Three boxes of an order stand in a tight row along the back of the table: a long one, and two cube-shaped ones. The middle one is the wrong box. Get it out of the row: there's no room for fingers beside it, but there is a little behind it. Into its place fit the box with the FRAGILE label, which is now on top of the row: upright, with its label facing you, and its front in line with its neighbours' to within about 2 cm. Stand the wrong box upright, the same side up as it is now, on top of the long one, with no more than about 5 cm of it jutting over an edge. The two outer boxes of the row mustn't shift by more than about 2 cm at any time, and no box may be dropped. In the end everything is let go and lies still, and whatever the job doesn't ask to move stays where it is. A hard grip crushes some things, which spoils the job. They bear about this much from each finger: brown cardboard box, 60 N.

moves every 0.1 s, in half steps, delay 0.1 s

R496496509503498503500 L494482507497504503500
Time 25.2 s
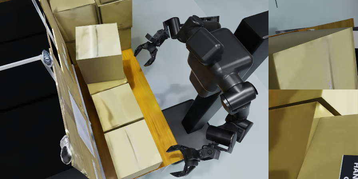C561 R504780453435558451439498579103e630737494 L537782290420560493491499600104e644771343

R491492521505496503500 L491464514495510505500
R483484545513492507500e487462548 L479430530491520510500
R475474562518488512500e484450558 L468404540486526515500
R476476575522488511500 L452396557483530519500
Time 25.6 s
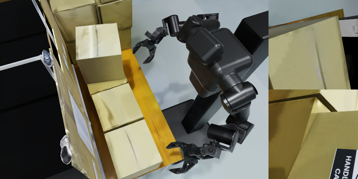C561 R501776458434557451436491576103e628734499 L534772295417556499501503600104e644770339

R474476576522488511500 L443404569481532518500e477496441
R470472577522486513500e481468537 L431420586481534518500e471498448
R470470577522488513500e479468536 L425434591481534518500
R470472575522488513500 L421448601483534519500
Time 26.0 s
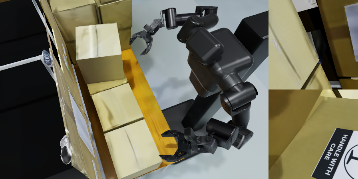C561 R496771473434558453430474567103e625727507 L522755310412545513522516596104e639770329

R469470573522486513500 L421456603483534519500
R463466571522488513500 L420466607485534519500
R457462570521488515500 L418470606485534519500
R451460560519486515500 L420476607484534517500
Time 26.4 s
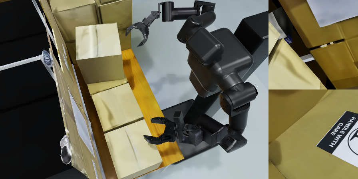C561 R488763489432559456427456552103e618725513 L504746334411534531543533584104e627770322

R448460556519488515500 L420474605484534517500
R439456541521486515500 L420476607483534519500
R434456530521486515500 L418476606483532519500
R430454510519486515500 L420482607483532519500
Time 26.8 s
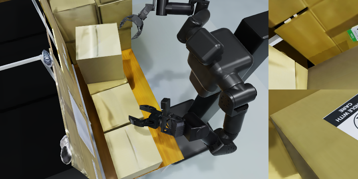C561 R478756497431558457428444540103e609724519 L490742353416529547555546570104e615769318

R428456500519486515500 L420480607483532519500
R427458489521486515500 L422484607483532519500
R425460487519486515500 L421482611483532519500
R425464480519486515500 L421486611483532519500
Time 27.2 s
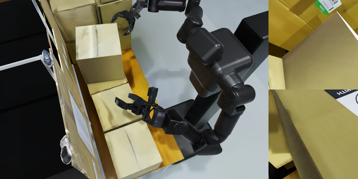C561 R462747496429557458431430521103e593721525 L473740378427524564562563547104e593764317

R423468480520486513500 L423486611483532519500
R426474474520484513500 L424490607483532519500
R426476474519486515500 L426490606484532517500e389428519
R432482474518488512500 L429490601484528517500e392416522
